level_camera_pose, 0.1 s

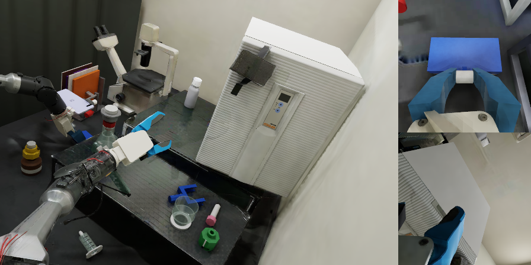R 21 438 680, 55 -4 84, -70 -56 44, 60. L -278 732 930, 31 86 41, 80 0 -60, 24. Camera 786, 15 51 85, 96 -29 0
R505609420555496584430444544060 L431683482531586541580500440024

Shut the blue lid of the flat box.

R505609420555497584430444544061 L430685481530587540580500440000
